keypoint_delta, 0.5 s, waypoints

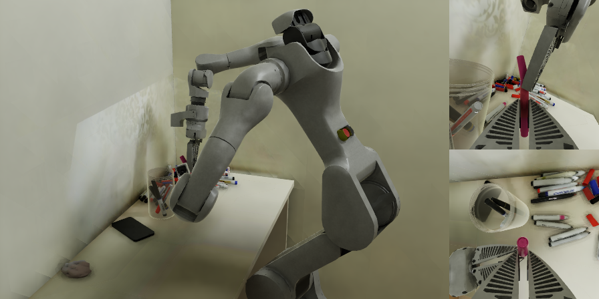R -125 739 1817, -10 96 -26, 26 27 93, 15. L -122 777 1791, -3 22 98, 94 -32 10, 15. Base. Camera 894, 0 34 94, 100 0 0

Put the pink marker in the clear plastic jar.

R500500499504504514496496486 L501500500513496501485505498 B500500500
